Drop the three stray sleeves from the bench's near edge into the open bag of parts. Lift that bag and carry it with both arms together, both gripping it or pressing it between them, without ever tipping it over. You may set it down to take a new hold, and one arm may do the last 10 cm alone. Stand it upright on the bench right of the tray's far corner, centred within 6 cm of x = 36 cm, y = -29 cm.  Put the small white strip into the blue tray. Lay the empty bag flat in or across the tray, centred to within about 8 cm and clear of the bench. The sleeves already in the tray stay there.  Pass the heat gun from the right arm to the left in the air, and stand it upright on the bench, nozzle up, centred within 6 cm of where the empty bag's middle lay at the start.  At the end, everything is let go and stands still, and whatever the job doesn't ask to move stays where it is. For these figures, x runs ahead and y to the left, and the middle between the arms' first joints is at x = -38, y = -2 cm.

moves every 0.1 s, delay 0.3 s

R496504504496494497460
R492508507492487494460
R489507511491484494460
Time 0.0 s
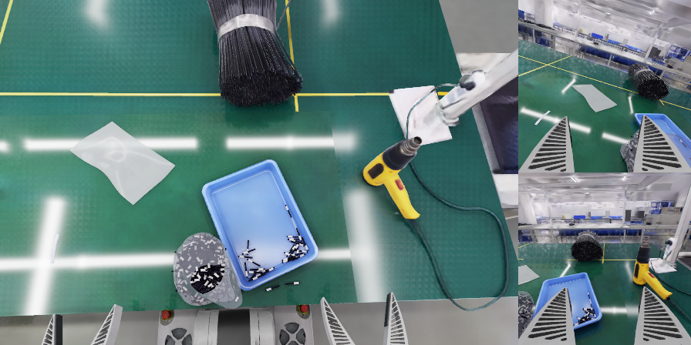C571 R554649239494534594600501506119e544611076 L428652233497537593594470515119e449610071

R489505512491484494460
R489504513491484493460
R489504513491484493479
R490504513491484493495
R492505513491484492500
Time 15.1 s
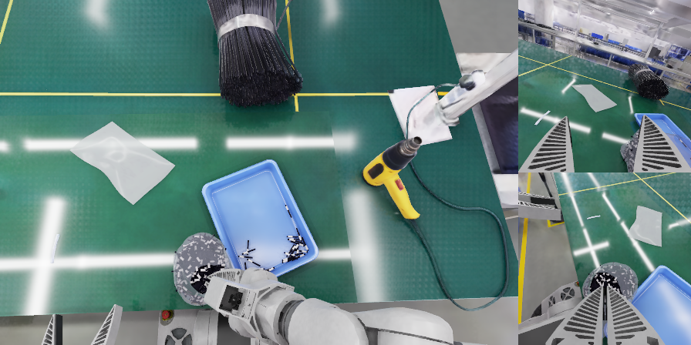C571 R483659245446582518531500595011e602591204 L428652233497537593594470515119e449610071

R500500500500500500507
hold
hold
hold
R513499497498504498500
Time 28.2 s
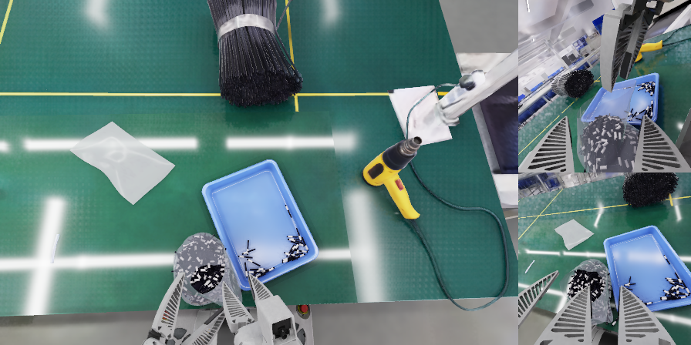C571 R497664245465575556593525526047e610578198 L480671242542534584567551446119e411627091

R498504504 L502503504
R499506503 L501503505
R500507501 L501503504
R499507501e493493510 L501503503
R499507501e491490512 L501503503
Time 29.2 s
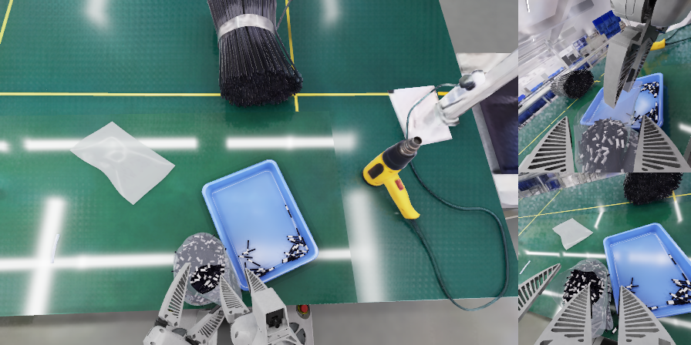C571 R495671247464574557593525526047e604575205 L482673246542533584567551446119e412631096

L499502500
hold
hold
hold
hold
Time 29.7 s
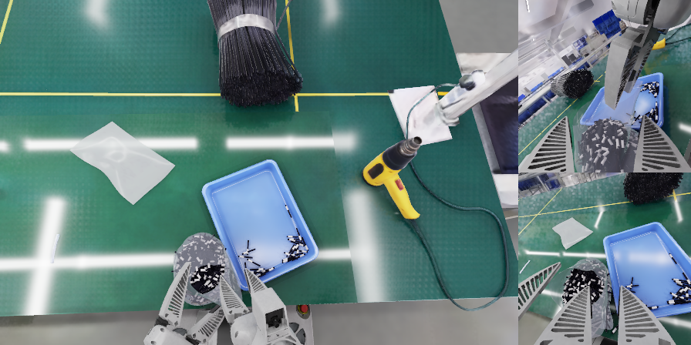C571 R495671247464574557593525526047e603574206 L482673246542534584567551446119e413631096

hold
hold
R500500500500500500460 L500500500500500500473
R500500500500500500460 L500500500500500500473
R500500500500500500472 L501500499499501500487
R500500500500500500493 L501500499499501500487
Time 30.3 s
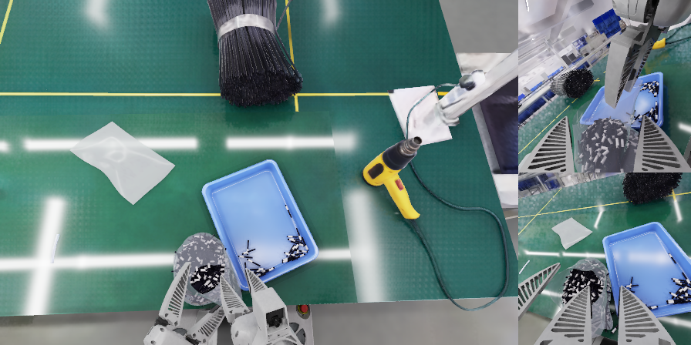C571 R495671247464574557593525525038e603574206 L482673246542534584567551446112e413631096

R501500500500500500493 L501500499500500500487
R501500500500500500493
R497488499 L497488498
R493477497 L493477496
R498462504500501500493 L498462504
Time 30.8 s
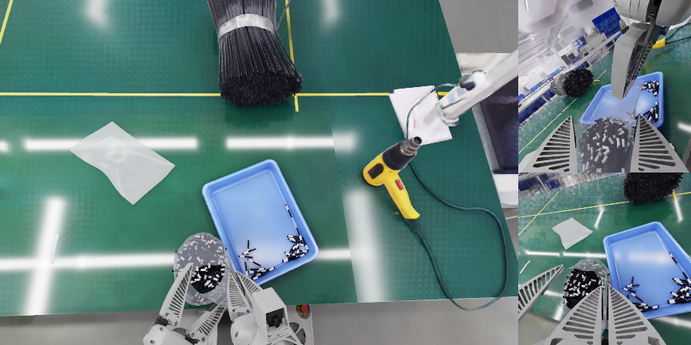C571 R495671247464574557593526525007e603573206 L482673246542534584567551446105e413631096

R507456510e508461490 L507456509500501500490
R515467520502502500493e512465484 L515467520502503500490
R521482526503503500493 L521483526502503500490
R525494526502504500493 L525494528501504500490
R525495527502503501493 L525494528501504500490
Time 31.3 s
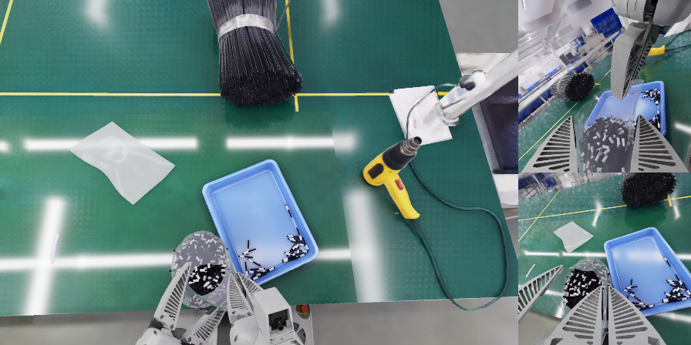C571 R496659248466576556594526523007e605565204 L483661247543536583566550444104e413633098

R524495527501503501493e511490482 L525495528502503500490
R524495526501504500493e508490485 L525494528502503500490
R524494527502504500493 L524494528502504500490
R524496526501503501493 L525495528501504500490
R525496525501503500493 L525496528501504500490
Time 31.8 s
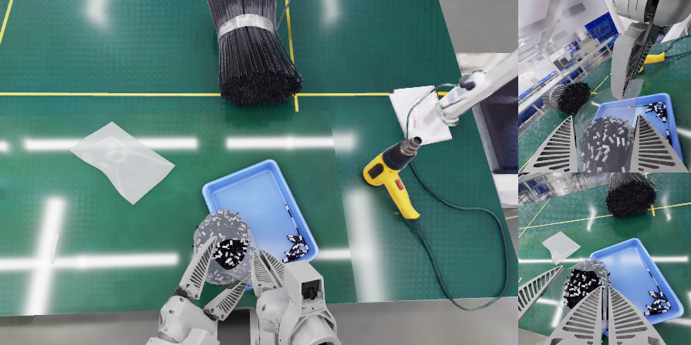C571 R509658260470575558595525517007e612560194 L495660259549535580563550440104e416643116

R524495526501504500493 L525495528501503500490
R524496525501504500493 L525496527501503500490
R524497525501503501493 L525496527501503500490
R524497525501503501493e506510488 L525496527501504500490
R524497524501504500493e505511490 L526496527501504500490
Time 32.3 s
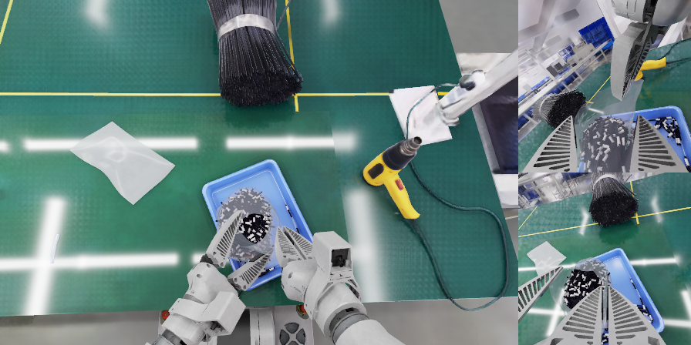C571 R521657272474575560596525510007e616559188 L508659272554535577558550436103e421649135

R524497524501504500493 L526496527501504500490
R524498524501503500493 L526497527500504500490
R524497524501503501493 L526496527500504500490
R524496525501503501493 L526495527501503500490
R524497524500504500493 L526496527501503500490
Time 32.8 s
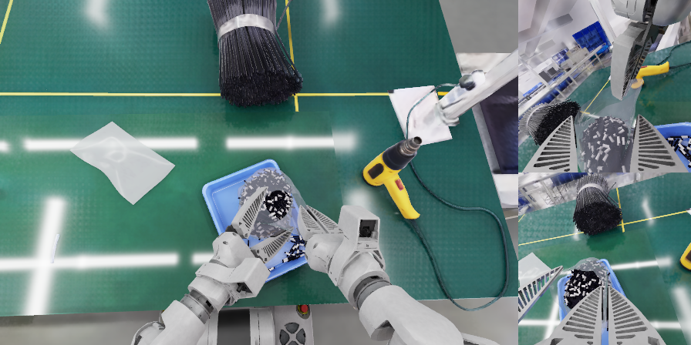C571 R534658283478575562597525504007e618562184 L520659285559535573554550432103e426649153

R524496525500504500493 L525495527501504499490
R523496525501503500493 L525495528501504500490
R523497525501503500493 L525496527501503500490
R523497524501503500493 L525496527501503500490
R523498524501503500493 L526497527501503500490
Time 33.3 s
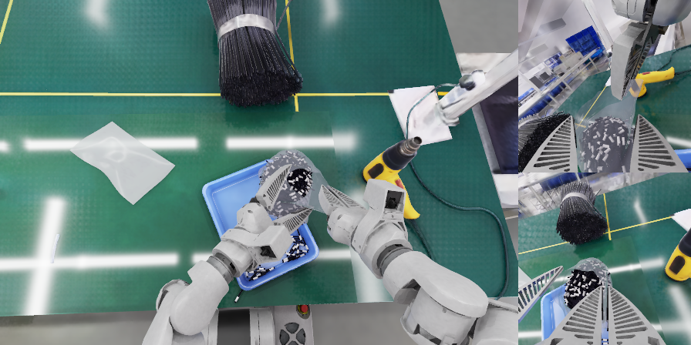C571 R546657295482575563597525497007e618562184 L533659297564535568549550429103e432646170

R524498524501503500493 L526497527501504500490
R523498524500503500493 L525496527501504500490
R522497524500503500493 L525496527501503500490
R523498525501503500493e497505508 L525496528501503500490
R521504522501503500493e497509508 L524503525500503500490
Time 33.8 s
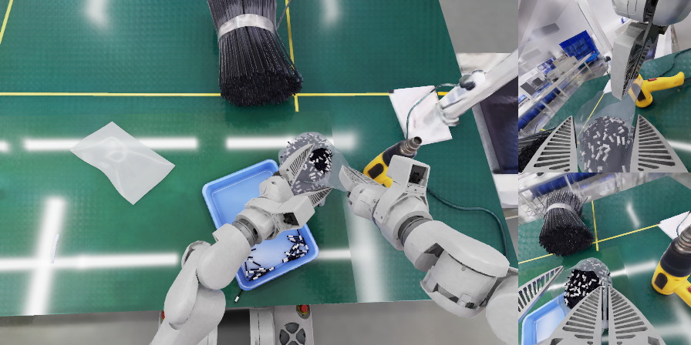C571 R559657307487575565596525491007e617561187 L546659310569534564544550426103e438638185

R519512519500503501493 L521510522500503501490
R510509511 L512507514
R501512506 L504510507
R498516503 L500515504
R498518501 L500517503e498493507
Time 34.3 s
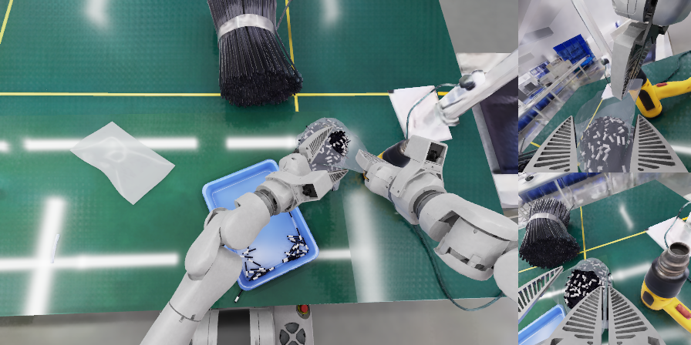C571 R570660317490575565596525485007e615563191 L557661321572535560540550423102e445627199

R498513501 L500512503e498492507
R496510502 L498509504
R496508502 L498507503
R496507501 L498506502
R496505501 L499504502
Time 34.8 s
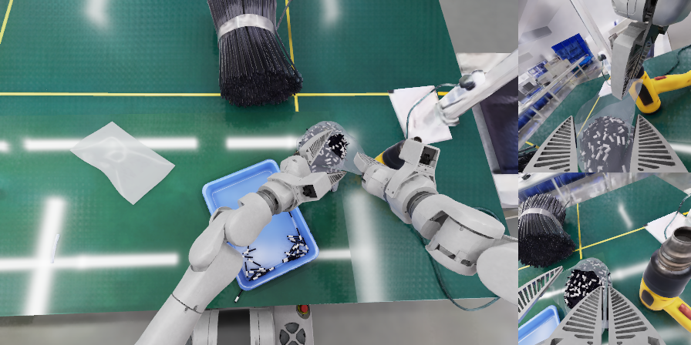C571 R571667318491575565596525485007e613566193 L558669322572535560540550423102e446623203

R497505501e500508500 L499504503
R497502502e501507499 L499501503
R497503500 L500502501
R498503500 L500502501
R498503500 L500502501e498495505
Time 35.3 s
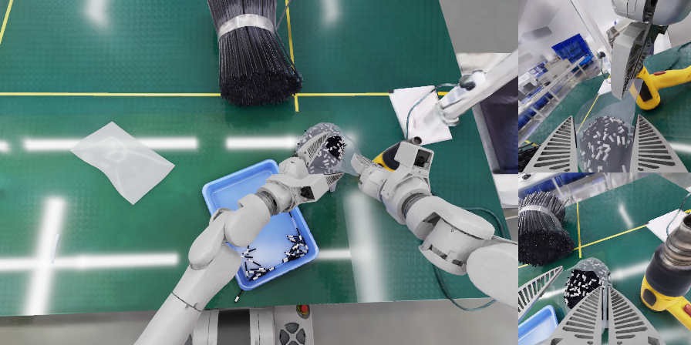C571 R570670318491575566596525485007e613568194 L558672322572535560540550423102e446622203

R497503500 L500503501e498494505
R496502500 L498501502
R496501500 L498500502
R496501500 L499501501
R496501500
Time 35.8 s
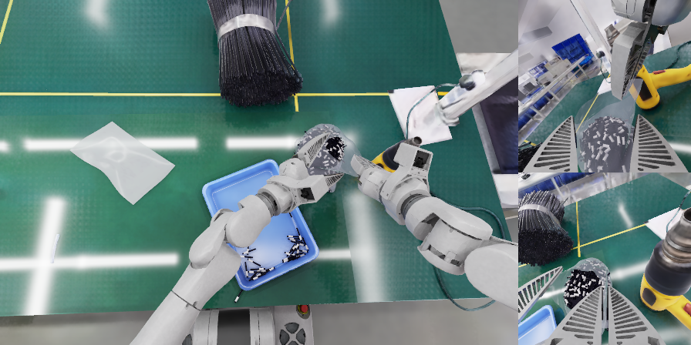C571 R571671318491575566596525485007e613569193 L558673322572534560540551423102e446621205

R496501500
R496501500
R496501500
R496501499
R496501499
R497501499
R497501499
R497501499
R497501499
R497501499500499500515 L499500501500500500519
R497501499500499500515 L499500501500500500519
R497501499500499500514 L500499500500500500515
R498500500 L501497500
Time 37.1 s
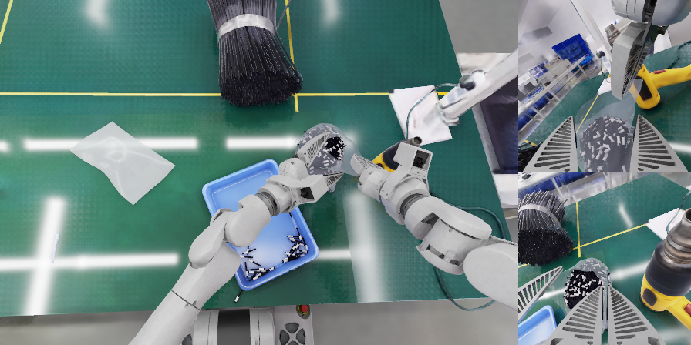C571 R571671319491575566596525485007e613569194 L558673322572534560540551423104e446621205

L501497500
hold
hold
R499486495 L492495493
R500472489 L483492486
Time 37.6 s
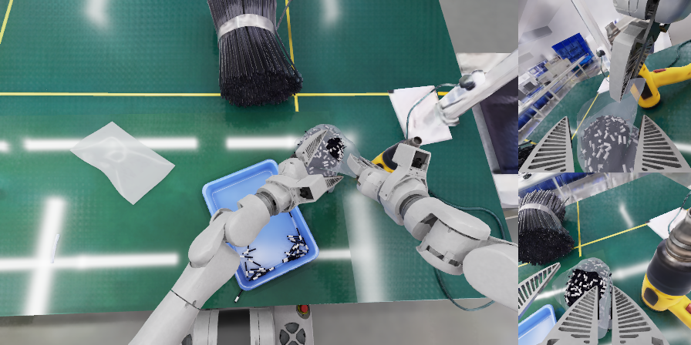C571 R570672318490575566596525486021e613569193 L557673323572535560540551423119e445621204

R503464487 L476494483
R503473492 L482499488
R496484490501494498500 L480497486
R491491484500488495500 L475492482
R490493485500488496500 L476494483
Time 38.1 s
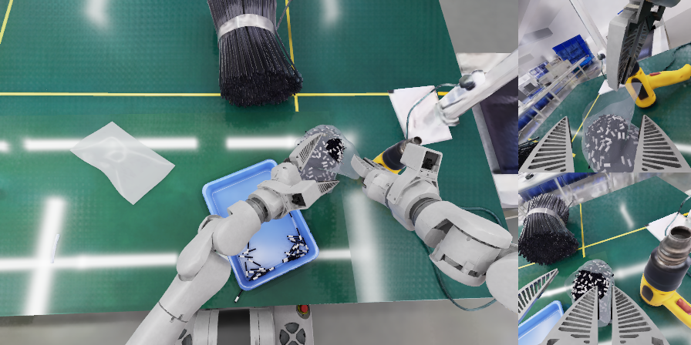C571 R569662314490575565596525486021e616566189 L552669318572534560540550423119e438628198

R489494488500488496500 L473498485499500501500
R487498485499487495500 L468498485498500502500
R489499487499489495500 L472498488498499502500
R489499488500488495500 L471501491496499503500
R487500486500486495500 L466504493495499504500
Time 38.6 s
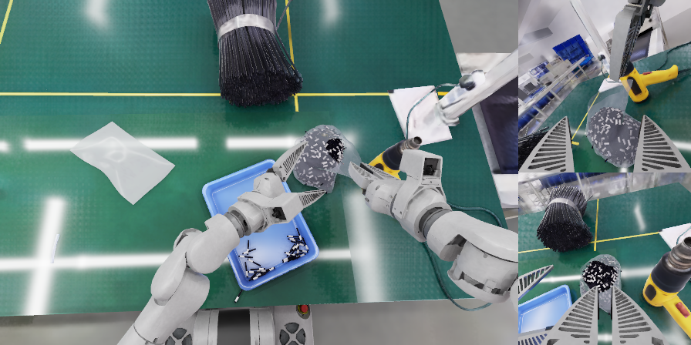C571 R565659308483576563598518506021e618564184 L541665310572535560539550423119e428634190

R489500487500489496500 L469503496496499503500
R489500487500489495500 L470504496495500503500
R487500485499486494500 L466504496494500504500
R488500487499488495500 L469502498496499504500
R489500488500489496500 L470501498496499504500
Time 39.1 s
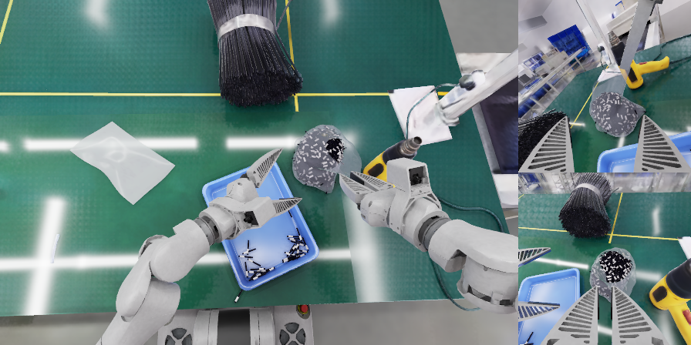C571 R558659301476577559596509527021e618562183 L526666305570542558538547420119e419635185

R487501485500487495500 L466503496494499504500
R489500487499488495500 L469502498495499504500
R489500487499488495500 L469502498496499504500
R488502486500486494500 L466501497495499504500
R489502487500488495500 L470501498496499503500
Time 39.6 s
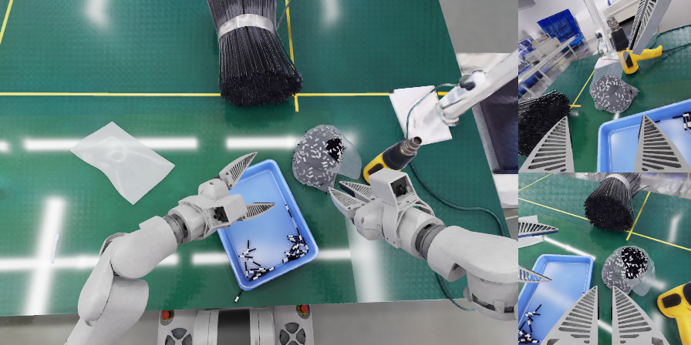C571 R552659294470580553588501548021e618560183 L511667303566552554536541416119e411633184

R489502487499489495500 L469501498496499503500
R488503485499487495500 L466503496495500504500
R489503487500488495500e499499503 L469501498495500504500
R489503487500488495500e499500503 L469501498495499504500
R487505485499487495500 L464502498495499504500
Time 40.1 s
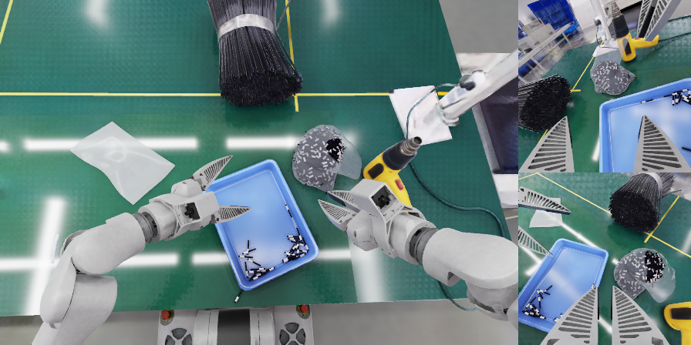C571 R545660288466582545574494567021e617556185 L495669300563560549534536413119e404629184

R489506486499489495500 L469502498496499504500
R488505487500488495500 L468502499496499504500e481480503
R486505485500486495500 L465502498495499504500e478475504
R487505488499488496500 L463502501496498505500
R487506487499488495500 L465502499495498505500
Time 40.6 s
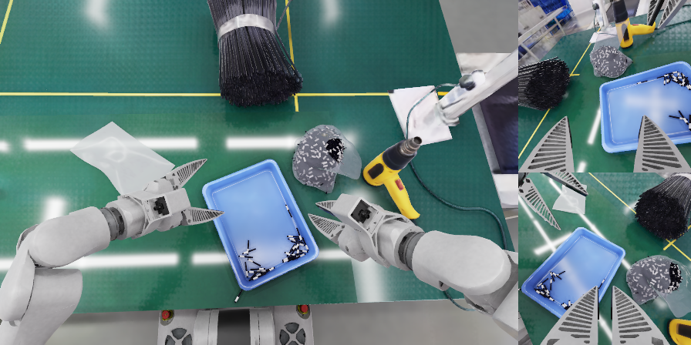C571 R540661281464585538557488581021e615554188 L481670298559568544532530410119e397623184

R486507487500486495500 L464503497494499504500
R486505488500488496500e496499507 L468502499495499503500e484475503
R486506488500488496500 L468502499496499504500e483472503
R487510484500487494500 L459500501496499505500
R488508486500488495500 L465499501496499504500
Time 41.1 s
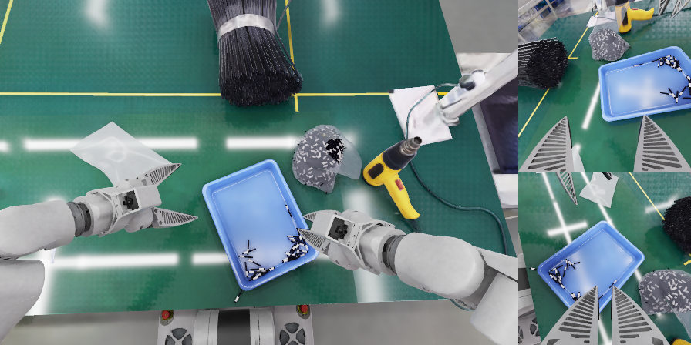C571 R533664275464589529535484592021e612551192 L465671295554576537532523408119e389613185

R486507487499487496500 L468501499496499504500
R484508486499486495500 L465502498495499504500e489472503
R486507489500488496500 L468501499496499504500e489470503
R486508487500488496500 L461495505497498505500
R485509485500486495500 L462497501496499505500
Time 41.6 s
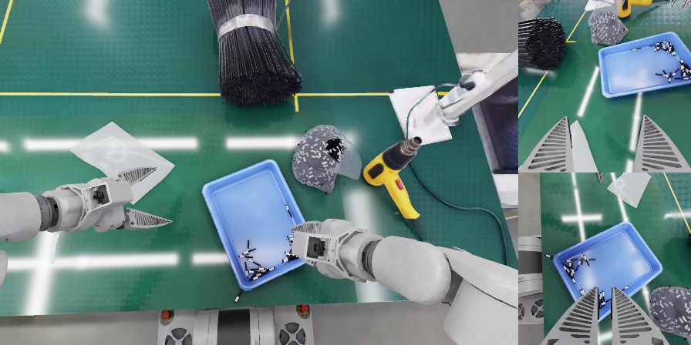C571 R527668268467592521513482598021e608549197 L450673292549582530531516406119e383603186

R486508487500487495500 L468499500497499504500
R486508487500487496500e489501513 L468500500497499504500e496478504
R485509485500486495500e487502514 L464502498495500504500e497474506
R487509485499489496500 L464494505497499504500
R488510486499488495500 L467495502497499504500
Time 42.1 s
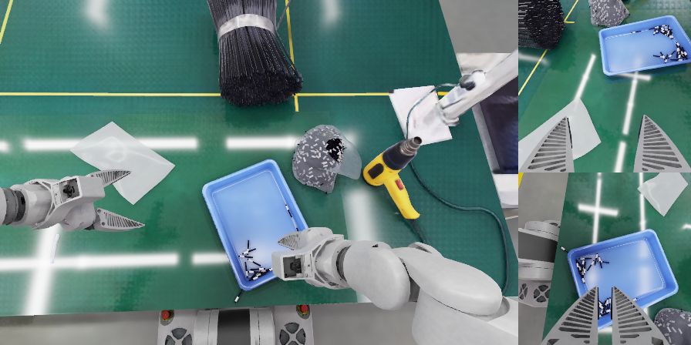C571 R521672261471594515489481598021e601546203 L434674290543587524531510406119e380593187

R486510486499486494500 L465501497496500505500
R486508488500488496500 L469502497497501504500e499483505
R487509487500488496500 L469502497498502504500e499480504
R485510485500486495500 L464501497498502505500
R486508486499487495500 L469499499499501505500
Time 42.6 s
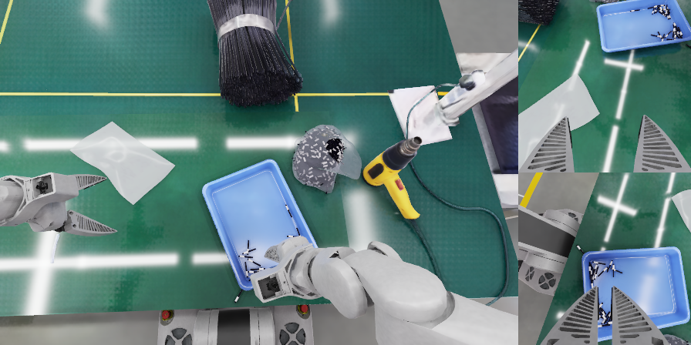C571 R515676255477597508466484593021e594546209 L418676287536592515531504405119e380585190

R487508487499487495500 L472502496499503505500
R485509486500486495500e480504513 L469508490498505506500
R487509487500488496500e483505511 L473504493499504505500
R489510486499488495500 L475505493500505505500
R487510486500486494500 L472511487499507506500
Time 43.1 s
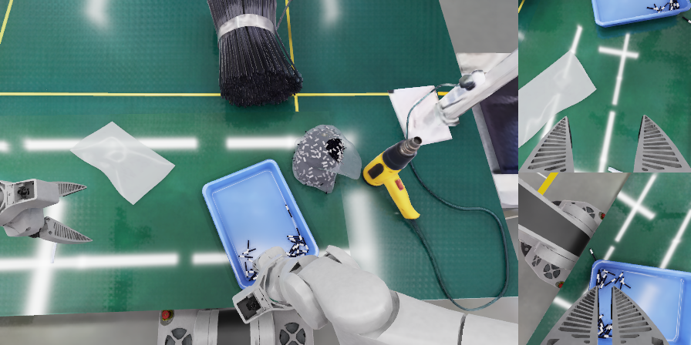C571 R508680248483599504445487582021e584545215 L403681282529595509525501403119e380578191

R487508487500488495500 L474511487499506505500
R488510486499488495500 L475510488500506505500
R486511486499486495500 L472515484500508507500e497494496
R486510487500487496500 L476515485499507506500e498493498
R489516489500490497500 L479507492501507505500
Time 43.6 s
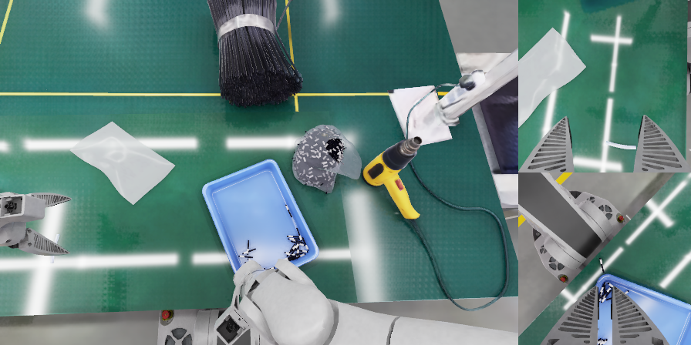C571 R503684241492600501427493568021e573546220 L391685276521598504515501401119e379575191

R491520491500491497500e483517508 L478511490501507506500
R492520491499492497500 L479514487500506505500
R495512494499496498500 L488509492499504503500
R498511498 L493511495499502502500
R499511500 L495514497e503498505
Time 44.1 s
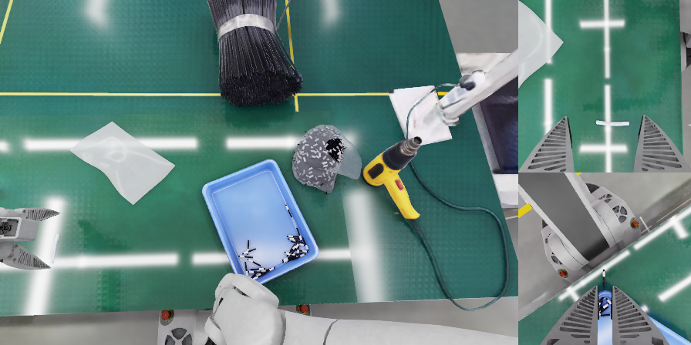C571 R498691236498600501415498553021e563550224 L380693268511599501503501400119e377574189

R500512500 L495514497500502501500e503497505
R501510500 L497504505
R501509501 L499505504
R501507502 L499507500
R502506502 L499507499500501501500
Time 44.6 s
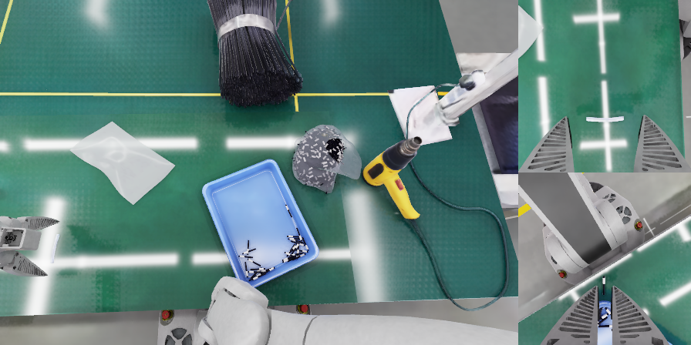C571 R496697234499600500414500550021e560555225 L376699265508600499500499400119e378575190

R502506502 L499506499
R502506503 L499506499
R502506503 L498507499e503496505
R502504502 L498505499e504495506
R502502502 L500495508
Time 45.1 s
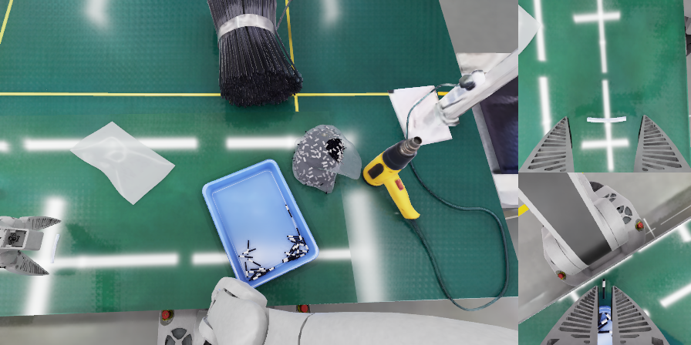C571 R496700234499600500414500550021e559557225 L376701265507600500499500400119e378575191

R502501502 L501496506
R502501502 L500499502
R502501502
R502501502
R502501502
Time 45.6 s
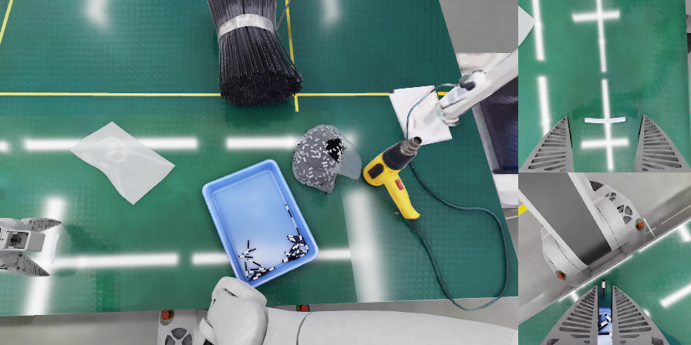C571 R496701234499600500414500550021e559558226 L375703264507600499498500400119e379574192

hold
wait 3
R501504500500501500500
R501507500500503500500
R501506499
R500505498
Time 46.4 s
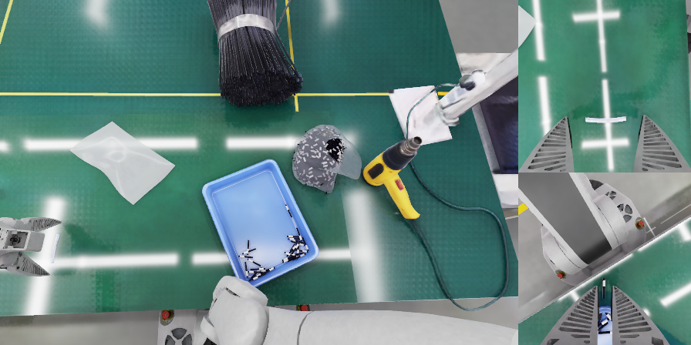C571 R497701235500600500414500551021e559558226 L375703265507600500498500400119e379574192

R500505499
R501505499
R500504499
R500503499
R500503500
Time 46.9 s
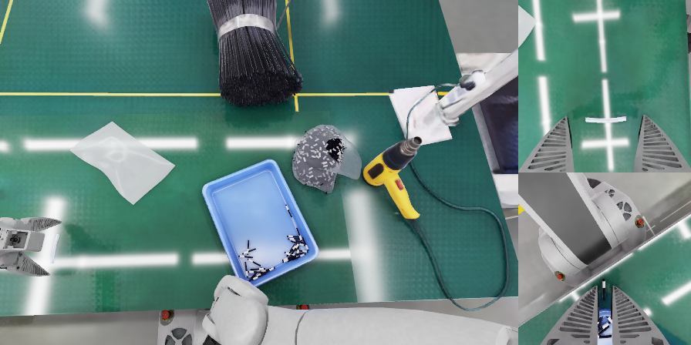C571 R497704235500600500415500553021e559560226 L375703265507600500498500400119e379574192

R500503500
R500502500
R500502499
hold
R500502500
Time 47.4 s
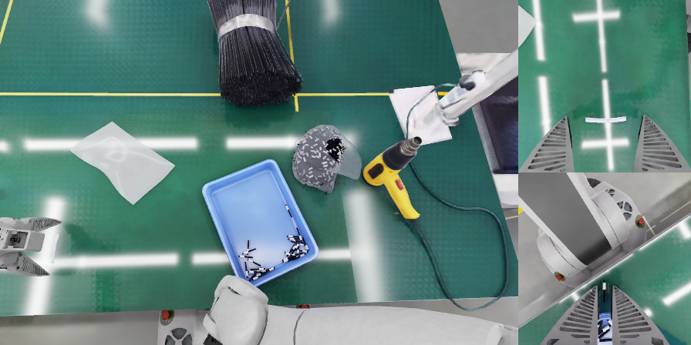C571 R497705235500600500415500553021e559561226 L375703265507600500498500400119e379574192

hold
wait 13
R500502500500501500484
R500502500500501500484
R501499500500501500495
hold
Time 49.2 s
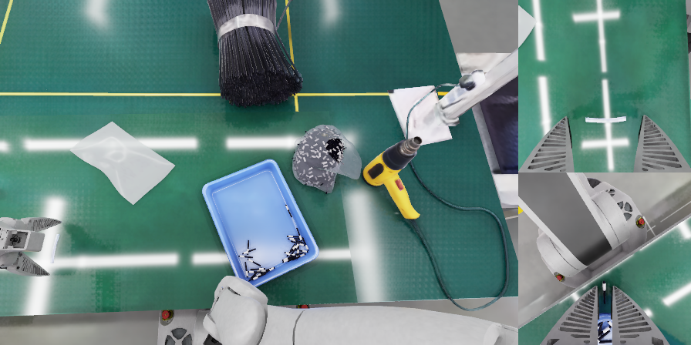C571 R497706235500600500415500553016e558562226 L375703265507600500498500400119e379574192

hold
hold
R503477494
R506455488
R510453504501508504500
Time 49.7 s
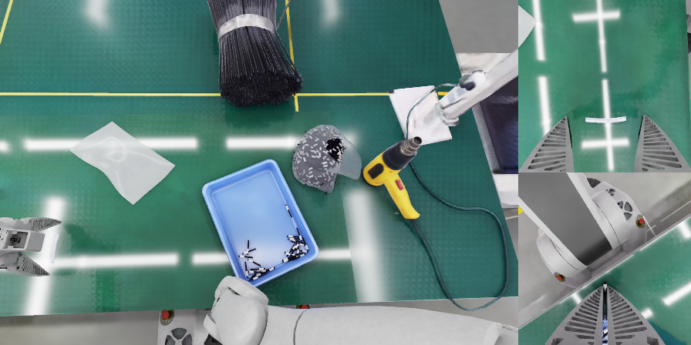C571 R497706235500600500415500553003e560560226 L375703265507600500498500400119e379574192

R515462521502515508500
R518471528501518510500e554492481
R517475527501518511500e553499479
R517478526500519511500
R516477525500519511500
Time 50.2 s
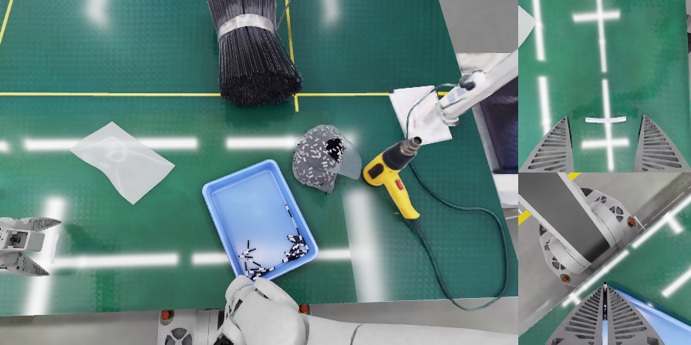C571 R502689236493600501423494564003e571550221 L375703265507600500498500400119e379574192

R516476525501518511500
R516476525501518511500
R515476526500518511500
R515476526500518511500
R516476527501518510500
